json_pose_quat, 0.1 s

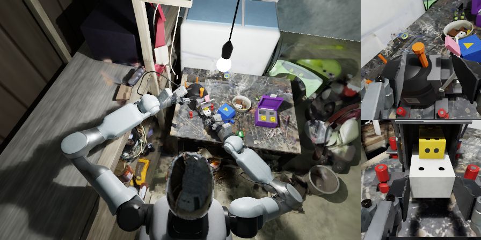R 627 -120 90, 86 42 -28, 44 -90 1, 42. L 635 -16 283, 59 -69 -41, -80 -52 -28, 50. Camera -97 19 1188, 52 2 -85, 3 -100 -1
{"right": {"position": [0.627, -0.120, 0.090], "rotation": [0.132, -0.780, -0.183, -0.583], "gripper": 0.042}, "left": {"position": [0.635, -0.016, 0.283], "rotation": [0.148, 0.698, -0.465, 0.524], "gripper": 0.050}}

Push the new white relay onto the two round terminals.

{"right": {"rotation": [0.135, -0.779, -0.181, -0.585], "gripper": 0.055}}
